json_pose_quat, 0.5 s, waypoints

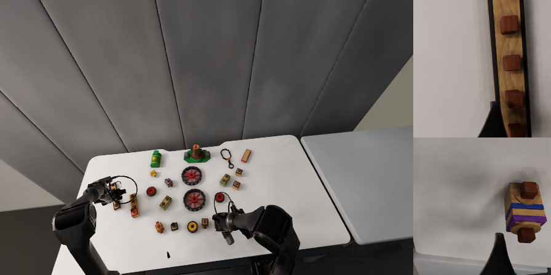R 203 -235 72, 19 -56 -81, 94 33 0, 45. L 391 406 44, 24 9 -97, 29 -96 -2, 44. Camera -75 -47 1007, 65 -4 -76, -9 -100 -3
{"right": {"position": [0.203, -0.235, 0.072], "rotation": [0.254, 0.551, 0.774, -0.182], "gripper": 0.045}, "left": {"position": [0.391, 0.406, 0.044], "rotation": [0.028, -0.981, -0.145, -0.125], "gripper": 0.044}}

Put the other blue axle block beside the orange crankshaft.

{"right": {"position": [0.203, -0.235, 0.073]}, "left": {"position": [0.413, 0.309, 0.092], "rotation": [0.081, -0.938, 0.329, -0.074], "gripper": 0.053}}
